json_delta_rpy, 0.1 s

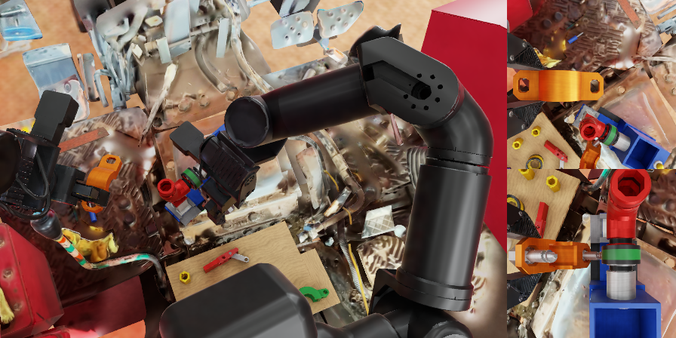R 369 -86 212, 5 2 -100, 40 -92 0, 38. L 434 146 346, 16 -20 -97, -60 -80 7, 38. Camera 7 4 1167, 41 -16 -90, -38 -93 0

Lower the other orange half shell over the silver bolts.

{"right": {"position": {"x": 1.3, "y": 0.9, "z": -0.5}, "rotation": {"roll": -0.4, "pitch": 0.5, "yaw": 0.1}, "grip": 0.00}, "left": {"grip": 0.00}}
